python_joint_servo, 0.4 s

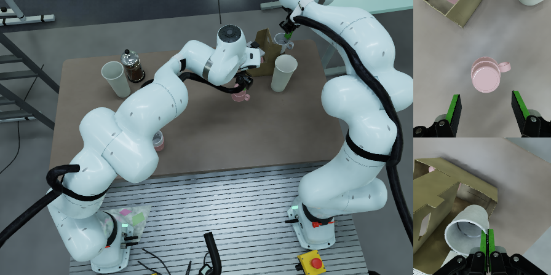R joints -10 21 12 -84 1 101 -24, 651 -385 191, -5 7 -100, 48 -87 -9, 4. L joints -62 32 15 -83 -10 126 9, 498 -165 113, 13 -16 -98, -76 -65 0, 70. Camera -171 10 1131, 40 -2 -92, -10 -99 -2
right.servo_j([-0.168, 0.361, 0.203, -1.469, 0.009, 1.761, -0.420])
right.gripper.move(0.004)
left.servo_j([-1.076, 0.559, 0.266, -1.443, -0.183, 2.207, 0.148])
left.gripper.move(0.070)

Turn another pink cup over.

right.servo_j([-0.158, 0.373, 0.202, -1.474, 0.017, 1.770, -0.416])
right.gripper.move(0.000)
left.servo_j([-1.075, 0.574, 0.263, -1.447, -0.187, 2.226, 0.149])
left.gripper.move(0.069)
